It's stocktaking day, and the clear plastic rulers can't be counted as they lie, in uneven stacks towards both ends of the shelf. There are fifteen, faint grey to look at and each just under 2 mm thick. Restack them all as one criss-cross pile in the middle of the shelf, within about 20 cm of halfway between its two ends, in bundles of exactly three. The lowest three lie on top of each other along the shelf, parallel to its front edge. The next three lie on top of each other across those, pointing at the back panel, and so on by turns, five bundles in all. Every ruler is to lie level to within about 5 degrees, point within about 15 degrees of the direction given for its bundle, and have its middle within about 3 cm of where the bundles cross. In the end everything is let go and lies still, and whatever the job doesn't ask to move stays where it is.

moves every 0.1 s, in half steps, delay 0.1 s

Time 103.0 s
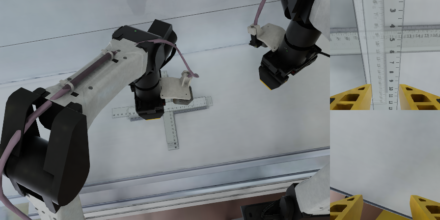C567 R558650331500600497581502558048 L481666322498600495513496401027

R528476504506516501500 L543498530507498495500
R524476505506512499500 L539494529506498497500
R519476506506512499500 L535496529509498495500
R519474506506512499500 L533500526509498495500
R521474507506512499500 L531502524507498495500
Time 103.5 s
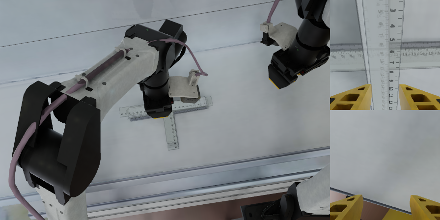C567 R562650331500600496586502552048 L485668323497600495514495401027

R523474509508512499500 L531506526506498497500
R519474510508508499500 L529500524507500495500
R511474511508506499500 L529492526509500495500
R507474511508504499500 L527486528511500493500
R507474511508504499500 L527486528511500493500
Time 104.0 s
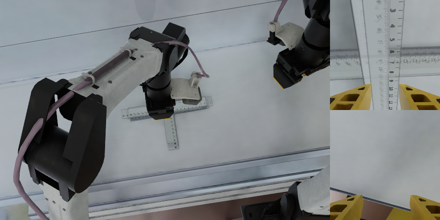C567 R565650331500600496588502548048 L486671323497600493514494401027

R507474511508504499500 L525488525511500493500
R507474511508504499500 L525486525509500495500
R505478509506502499500 L520488519506498497500
R501484504 L513494512
R502490502 L504500502
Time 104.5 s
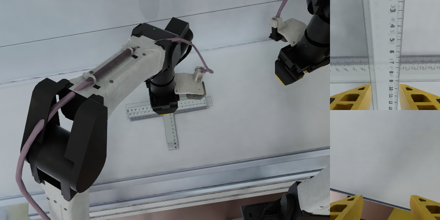C567 R565648332500600498588501547048 L489669326499600498514498401027

R502494500
hold
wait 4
L500506498
L501512496
L501514496
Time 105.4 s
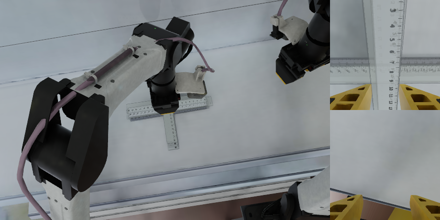C567 R565647332500600499589500547048 L489669326499600498515498401027

L499518494
L497520492
L495520489
L494522485
L492520485
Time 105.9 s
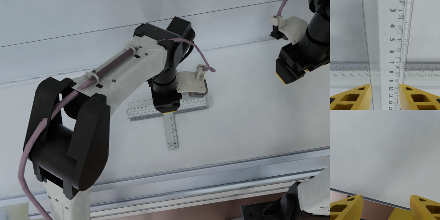C567 R565647332500600499589500547048 L490670328500600500515500401027

L492518485
L492516485
L494516487
L494516487
L493510489
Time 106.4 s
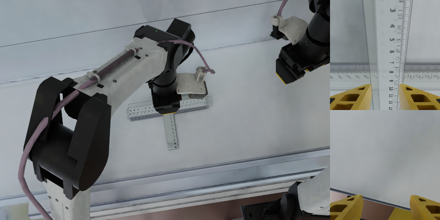C567 R565647332500600499589500547048 L490671327499600499515499401027

L497506494
L498502498
hold
hold
L500500500500502500527
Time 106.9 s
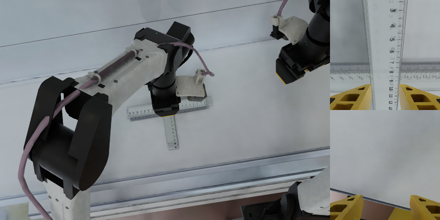C567 R565647332500600499589500547048 L489672326499600498515498401027

L500500500500502500527
L500500500500500498515
hold
hold
hold
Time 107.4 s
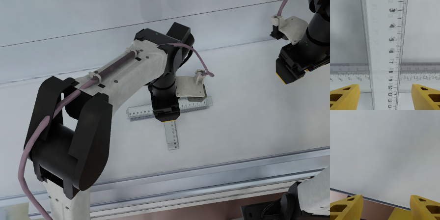C567 R565647332500600499589500547048 L489673326499600498515498401053

L501488504
L503482506
L505468509
L506454513
L508444515
L508442515506500497500
L513424512506500497500
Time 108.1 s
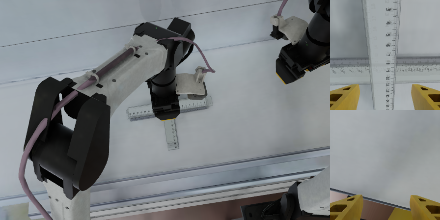C567 R565647332500600499589500547048 L489669325498600495515496401053

L517406508508500497500
L530392504511500495500
L537386495511500495500
L539396493513500494500
L537410495513498494500
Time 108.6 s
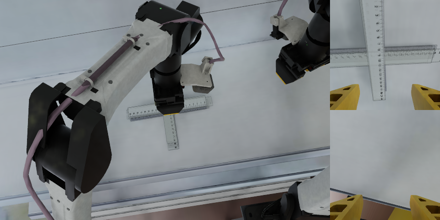C567 R565647332500600499589500547048 L493655323497600493513494401053

L529430494513496494500
L525440495511496493500
L517452496511496495500
L510456501511496495500
L505462505509496495500
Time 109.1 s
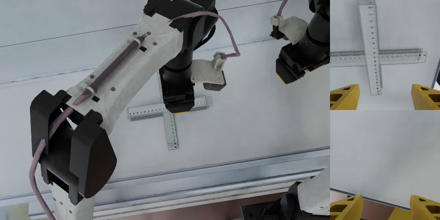C567 R565647332500600499589500547048 L497648321497600495513495401053

L503462506509496495500
L503464506511498495500
L503466504509498495500
L501470504509498495500
L502474502506498497500
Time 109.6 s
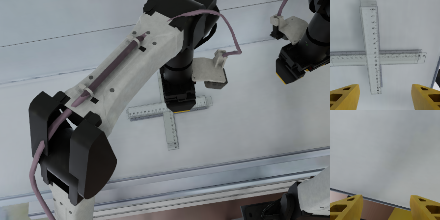C567 R565647332500600499589500547048 L498646321498600496514496401053

L500484502
L500496500
hold
hold
hold
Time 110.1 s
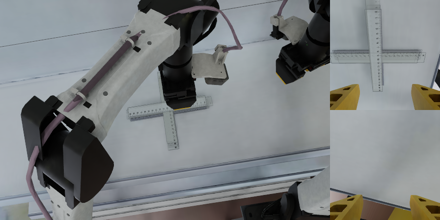C567 R565647332500600499589500547048 L498643322500600499515499401053

hold
hold
hold
hold
hold
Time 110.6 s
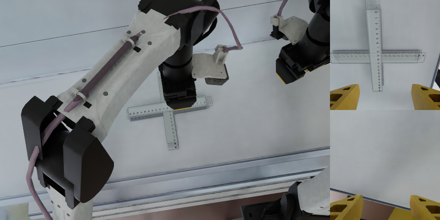C567 R565647332500600499589500547048 L498643322500600499515499401053

hold
hold
hold
hold
hold
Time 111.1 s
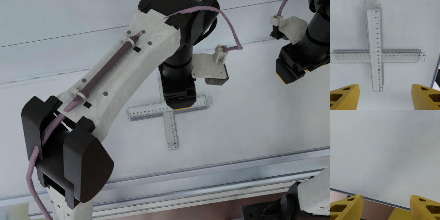C567 R565647332500600499589500547048 L498643322500600499515499401053

done
